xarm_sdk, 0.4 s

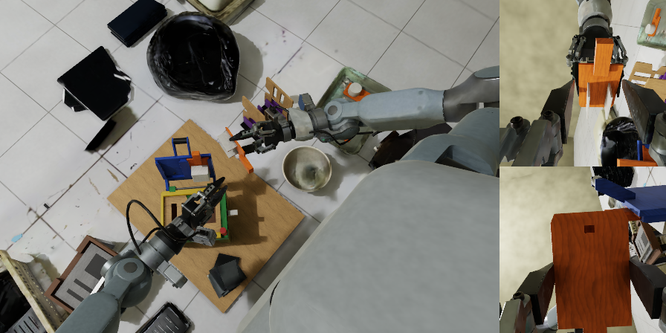R 370 -167 386, 53 85 -3, -18 8 -98, 62. L 313 -64 418, 3 -99 -12, -21 11 -97, 42. Camera 123 51 1200, 21 -23 -95, -75 -67 0
right.set_servo_cartesian([370.4, -166.8, 386.1, -91.5, 11.3, -32.3])
right.set_gripper_position(519)
left.set_servo_cartesian([312.9, -64.3, 417.6, -96.8, -12.2, -177.1])
left.set_gripper_position(349)

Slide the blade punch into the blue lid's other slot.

right.set_servo_cartesian([371.0, -155.3, 392.4, -90.4, 12.8, -32.1])
right.set_gripper_position(175)
left.set_servo_cartesian([311.4, -64.2, 414.7, -97.2, -11.2, -178.0])
